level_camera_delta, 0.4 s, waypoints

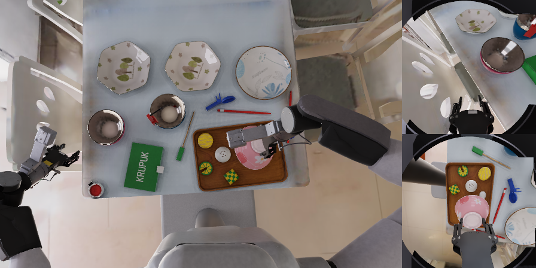R 185 883 110, -13 99 -9, -15 8 99, 59. L -461 1011 100, 20 85 48, 89 5 -46, 50. Camera 1012, 0 99 15, 100 0 0

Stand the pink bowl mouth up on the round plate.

R479465536540503531459 L512409507501500500501
